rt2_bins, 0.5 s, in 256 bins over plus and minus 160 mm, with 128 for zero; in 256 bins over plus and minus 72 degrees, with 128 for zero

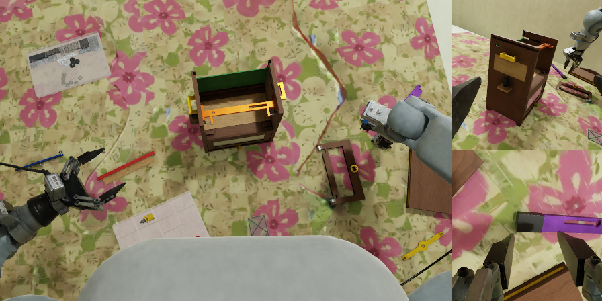R 435 -442 57, 18 -17 -97, 84 -49 24, 44. L 309 247 287, 55 -84 -4, -82 -54 20, 100. Camera 97 6 1200, 26 0 -97, -2 -100 0

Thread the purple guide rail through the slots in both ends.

0 129 128 128 150 121 34 145 128 128 128 128 128 128 1
